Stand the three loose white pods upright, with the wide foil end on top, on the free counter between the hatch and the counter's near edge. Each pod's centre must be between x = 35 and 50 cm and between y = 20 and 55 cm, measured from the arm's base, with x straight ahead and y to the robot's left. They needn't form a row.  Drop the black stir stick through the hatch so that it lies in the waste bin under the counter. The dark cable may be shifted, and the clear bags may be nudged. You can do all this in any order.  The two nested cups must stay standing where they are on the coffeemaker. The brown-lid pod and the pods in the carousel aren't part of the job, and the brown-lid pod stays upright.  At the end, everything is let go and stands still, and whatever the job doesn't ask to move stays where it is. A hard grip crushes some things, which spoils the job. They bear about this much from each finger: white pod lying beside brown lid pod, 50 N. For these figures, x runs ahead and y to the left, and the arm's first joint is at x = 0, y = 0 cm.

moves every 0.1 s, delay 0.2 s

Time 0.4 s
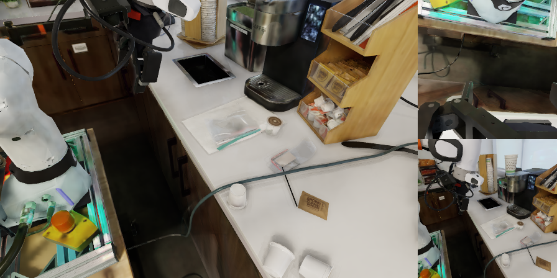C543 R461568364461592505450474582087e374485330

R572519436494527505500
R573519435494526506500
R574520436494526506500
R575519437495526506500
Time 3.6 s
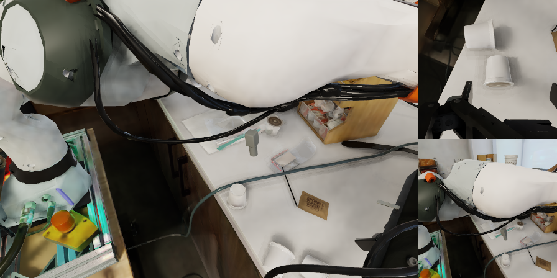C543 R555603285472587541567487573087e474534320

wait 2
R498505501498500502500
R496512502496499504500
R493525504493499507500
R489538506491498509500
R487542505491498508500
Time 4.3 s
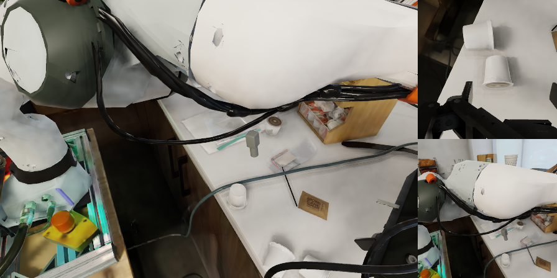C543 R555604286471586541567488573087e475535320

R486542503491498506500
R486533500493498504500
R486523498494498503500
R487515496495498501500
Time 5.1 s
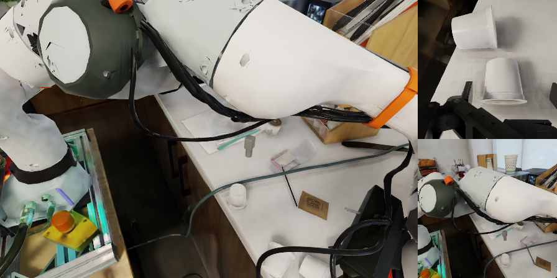C543 R552622291464586535567498574087e478536327

R491496495497497500460
R492496495497497500460
R491497495497497500460
R490498497498498500460
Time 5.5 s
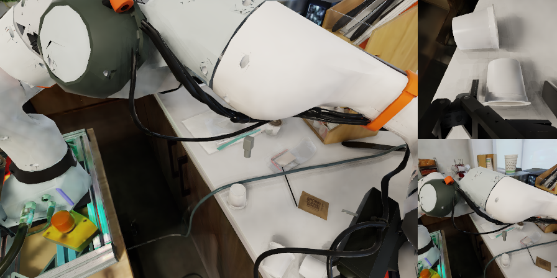C543 R552622290464586535568499574069e477535327

R489502499500499501460
R488505500501500502460
R490508499501501502460
R493508498501501501460
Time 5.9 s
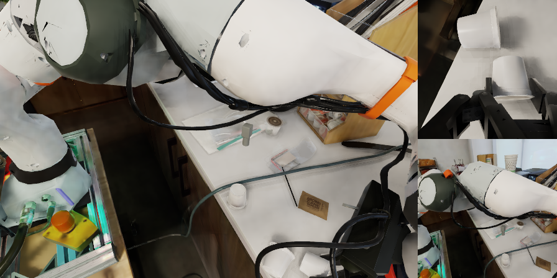C543 R551620290464588531565500576045e477532329

R497505499
R499505499
R500505500
R501505500
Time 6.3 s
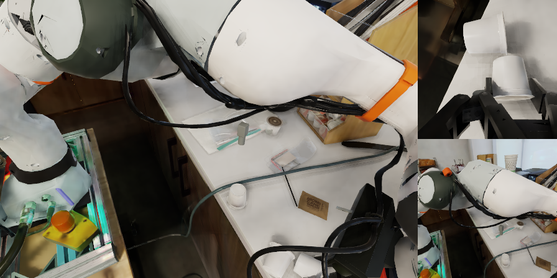C543 R549620289464587532566500575045e477531330

R501505500
R502499499
R503493498
R505482497499499500490
R506470497
R505456503497496498490
R503444510496494496490
R496444525495490494490
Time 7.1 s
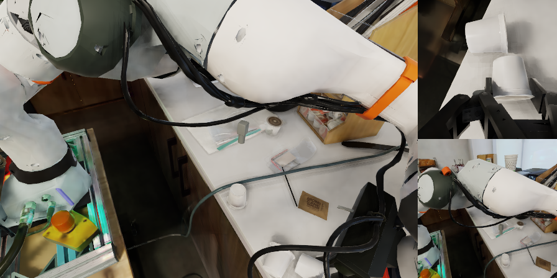C543 R550618288464588531565500576045e476529330

R489449539494488492490
R479461557493486489490
R470470570493485488490
R460478583495484487490
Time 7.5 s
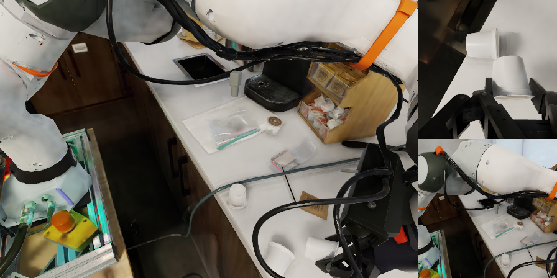C543 R551605293467592521557502582045e471517338

R449486591497484487490
R440495593498485488490
R434502592499487489490
R435504590499488488490
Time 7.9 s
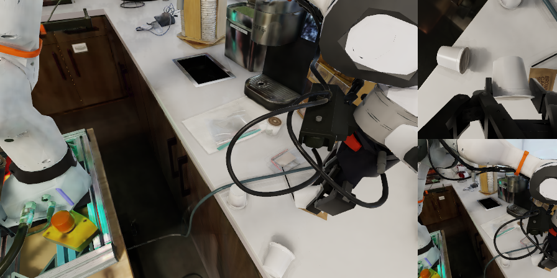C543 R548596314480598506540503591045e454496353

R444498588499488486490
R455489587500489484490
R461483586501489483490
R464481582501490482490
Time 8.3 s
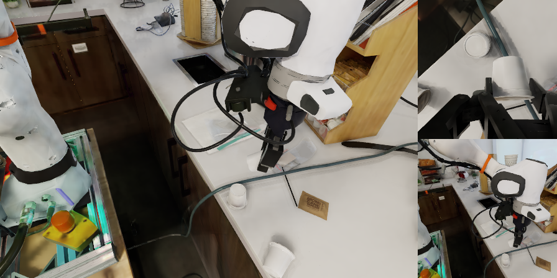C543 R530600340488599499524504597045e430482352

R466481579501490482490
R467483577501490483490
R468484576501491483490
R470484575501491483490
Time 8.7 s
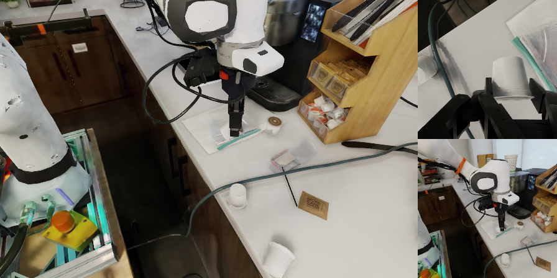C543 R517600367504600498508502600045e412478345

R471485574501491483490
R472485574502491484490
R474485574502491484490
R475486574503491484490
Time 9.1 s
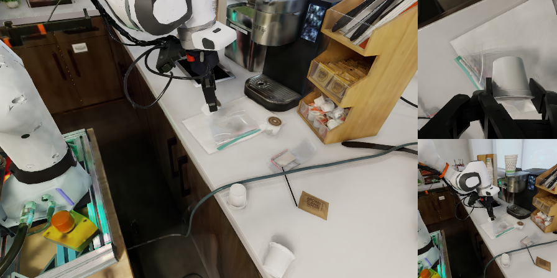C543 R504599392519598500493501600045e402477342

R476486575503492484490
R476487576504492485490
R477487577505491485490
R478488579505491485490
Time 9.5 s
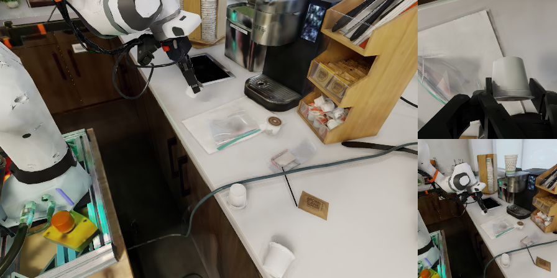C543 R491599416533594507477501597045e397477343

R480490580506491485490
R482493582507491486490
R484494586508490486490
R486494591509490486490
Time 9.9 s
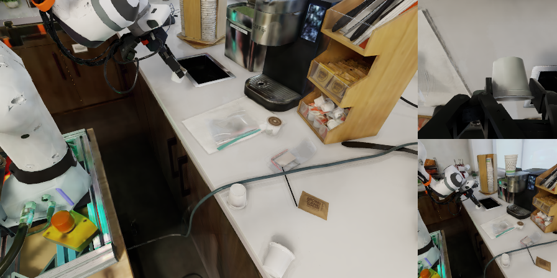C543 R477598437546587517462502593045e394477349

R486495596510490487490
R486497599512489488490
R488499599514489488490
R494505593514490489490
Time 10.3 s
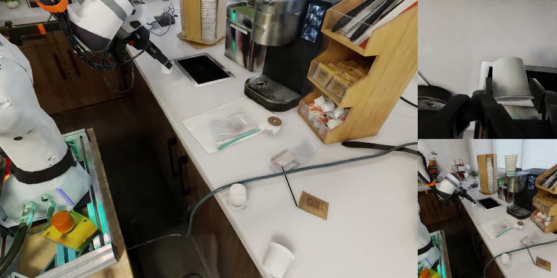C543 R464600458554579530447505585045e397478359

R497510587515492491490
R503517574514495494490
R507522564512497496490
R513522551510500498490
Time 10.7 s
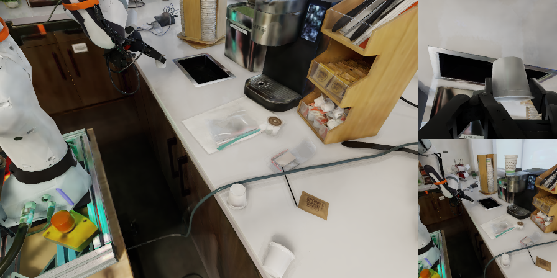C543 R455604477557569545434506575045e409480369

R516518542509502500490
R518511535509504500490
R520504531508504500490
R520498528508505500490
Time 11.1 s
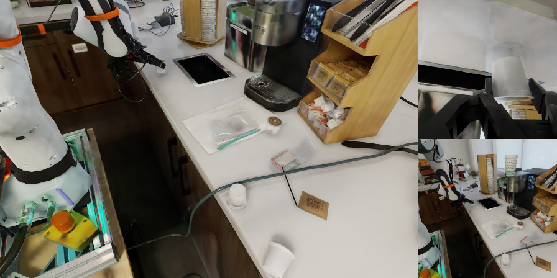C543 R453614485556565551430505571045e422484378

R521494526508505500490
R520493524507506500490
R520495521507506500490
R520496520506506500490
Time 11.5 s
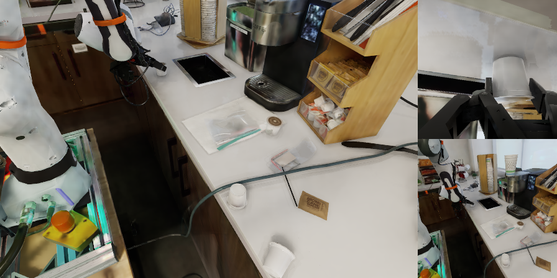C543 R453617487555565552429504570045e427487381

R520498520506506500490
R520498519506506500490
R520498519506506501490
R519498518506506501490
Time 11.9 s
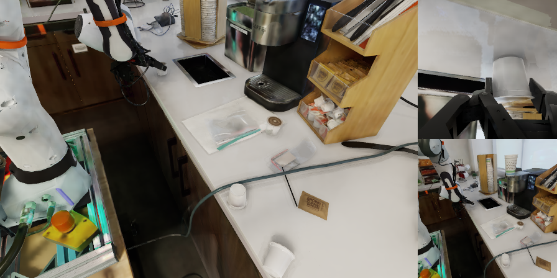C543 R453617488556564553429504570045e427487382

R519498517505506501490
R519498517505506501490
R519498517505506501490
R519498517505506501538
R519498517505506501538
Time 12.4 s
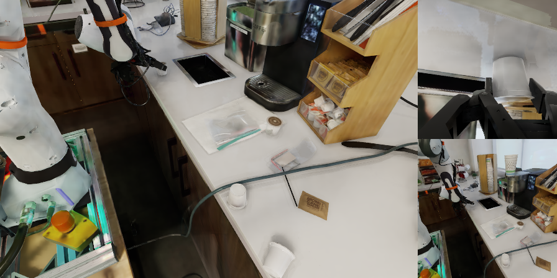C543 R453617488556563553429504570045e427488382

R519498517505506502538
R520495518505506501530
R519492518505505500521
R514491514504504500512
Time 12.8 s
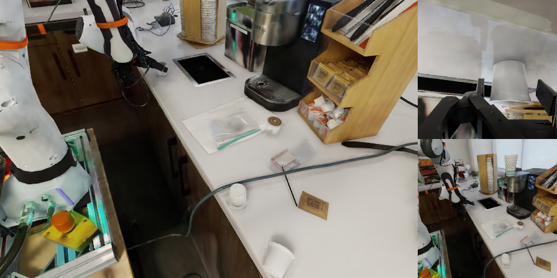C543 R454619488556564553430503571066e429488383

R507493509503502500500
R502495504
R500497500
R499498498
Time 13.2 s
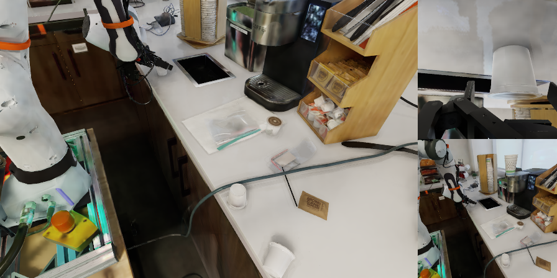C543 R458618493558562553433500574083e431490384

R498498498
R499498497
R499498497
R500498497
R500498497
R500498497
R500498497
R500498497
R500498498
R500498498
hold
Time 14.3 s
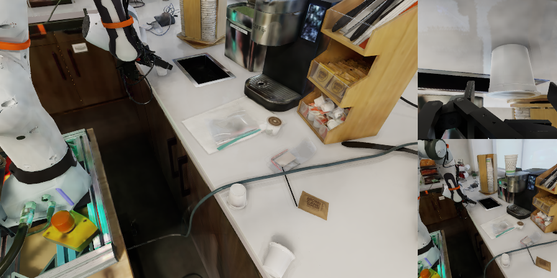C543 R458617493558562553433500574083e431490384

hold
hold
hold
hold
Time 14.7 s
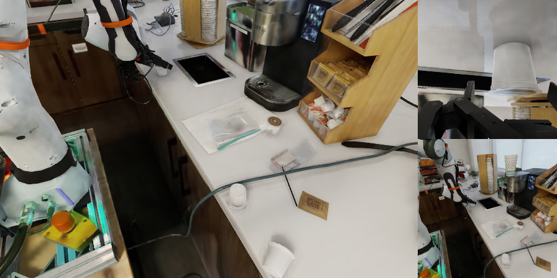C543 R458617492558562553433500574083e430489384

R497493498
R493486495
R489471485500504501500
R486458475499508502500
R493450459498517502500
R502445447497523502500
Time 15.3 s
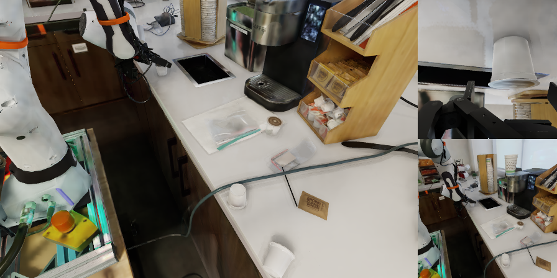C543 R457614491559562552434499575083e426487381

R516452432497530502500
R526459423497534503500
R534471416497535504500
R541479413497535504500
